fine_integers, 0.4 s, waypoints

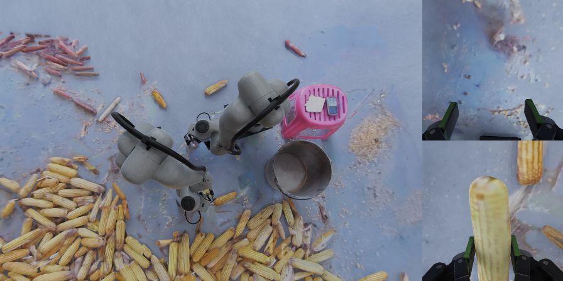R 330 -146 113, -2 9 -100, 100 7 -1, 45. L 12 7 128, 0 1 -100, -99 -13 0, 86. Camera 307 -56 1672, -18 6 -98, 32 95 0
33015,-14634,11277,-20891,-22401,-856,4490,1171,658,12813,-23568,20588,125,8560

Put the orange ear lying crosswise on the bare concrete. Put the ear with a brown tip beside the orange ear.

32705,-3183,10502,-21068,-22494,-782,489,-15615,3403,12958,-24025,20213,39,8515
